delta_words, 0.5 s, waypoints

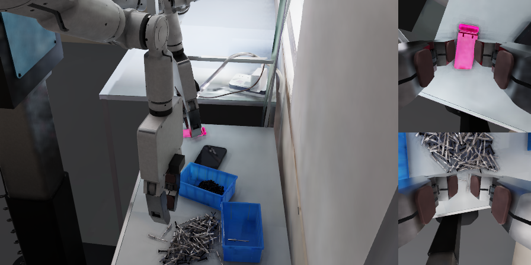R -78 750 783, -1 100 0, -33 0 -94, 32. L -20 815 1240, 16 99 5, 29 0 -96, 46. Camera 830, 0 55 83, 100 0 0

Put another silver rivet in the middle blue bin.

R left 33 down 51 near 2 cw 2 open 4 L left 1 down 1 close 1
